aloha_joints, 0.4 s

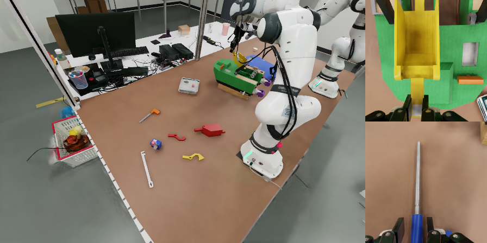R joints 56 16 -36 -150 72 127 -160, 300 -298 25, -30 59 -75, 89 45 0, 33. L joints -32 31 -12 -78 11 115 124, 585 72 262, 12 -1 -99, -22 98 -4, 16. Camera -50 1170 752, 47 -48 -74, -66 -75 7
[-0.550, 0.539, -0.201, -1.369, 0.185, 2.001, 2.158, 0.18, 0.971, 0.280, -0.630, -2.622, 1.251, 2.215, -2.789, 0.37]

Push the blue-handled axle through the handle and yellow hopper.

[-0.583, 0.596, -0.191, -1.291, 0.214, 1.947, 2.138, 0.00, 0.964, 0.298, -0.614, -2.615, 1.268, 2.217, -2.800, 0.38]
